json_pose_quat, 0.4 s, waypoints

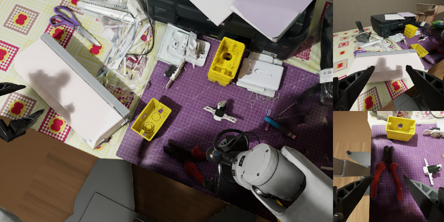R 315 -52 75, 1 38 -92, 100 1 2, 82. L 255 403 159, 74 -32 -59, -40 -92 0, 82. Camera 171 2 964, 24 11 -96, 43 -90 0
{"right": {"position": [0.315, -0.052, 0.075], "rotation": [0.132, -0.688, -0.699, -0.141], "gripper": 0.082}, "left": {"position": [0.255, 0.403, 0.159], "rotation": [0.090, 0.874, -0.181, 0.442], "gripper": 0.082}}

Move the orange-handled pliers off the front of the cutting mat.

{"right": {"position": [0.314, -0.057, 0.074], "rotation": [0.133, -0.696, -0.692, -0.137]}}
